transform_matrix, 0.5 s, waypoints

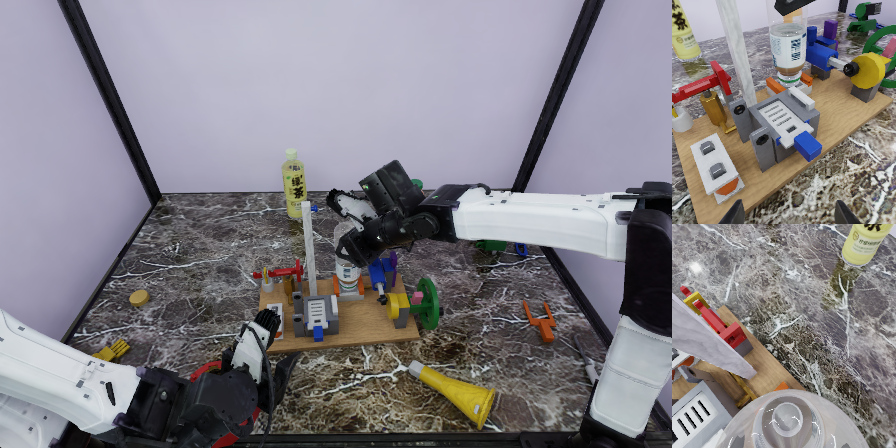R 331 -27 164, 46 53 -72, 76 -64 2, 52. L 140 93 103, 81 -47 -35, -51 -86 -2, 53. Camera -171 -6 653, 76 1 -65, 0 -100 -1
right matrix: 0.454 0.765 0.457 0.331 0.556 -0.644 0.526 -0.027 0.696 0.015 -0.718 0.164; gripper: 0.052
left matrix: 0.296 -0.509 0.809 0.140 -0.193 -0.861 -0.471 0.093 0.936 -0.016 -0.353 0.103; gripper: 0.053

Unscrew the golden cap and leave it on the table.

right matrix: 0.468 0.764 0.445 0.335 0.562 -0.646 0.517 -0.025 0.682 0.008 -0.732 0.154; gripper: 0.041
left matrix: 0.291 -0.512 0.808 0.140 -0.190 -0.859 -0.476 0.093 0.937 -0.015 -0.348 0.104; gripper: 0.054
